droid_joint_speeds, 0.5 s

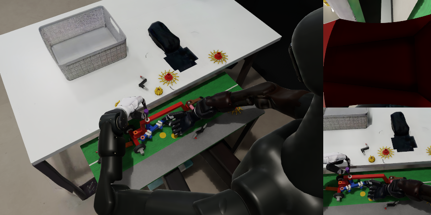R joints -54 -9 86 43 143 17 -15, 463 88 -56, 45 89 2, 0 3 -100, 16, tips 1 92 166, -1 129 182, -14 93 121, -32 100 124, -51 106 119. L joints -38 39 -25 6 20 -2 -45, 465 159 62, -19 -45 -87, 86 -50 7, 16, tips -4 103 162, -4 145 167, 12 111 112, 28 109 113, 48 110 110. Camera -14 345 882, 48 -26 -84, -47 -88 0

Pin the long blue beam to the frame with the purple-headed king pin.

[0.00, 0.00, 0.00, 0.00, 0.00, 0.00, -0.01, 1.00, 0.000, 0.000, 0.000, 0.000, 0.000, 0.000, 0.000, 0.000, 0.000, 0.000, 0.000, 0.000, 0.000, 0.000, 0.000, 0.03, -0.03, -0.02, 0.07, 0.04, -0.07, 0.06, 1.00, 0.000, 0.000, 0.000, 0.000, 0.000, 0.000, 0.000, 0.000, 0.000, 0.000, 0.000, 0.000, 0.000, 0.000, 0.000]
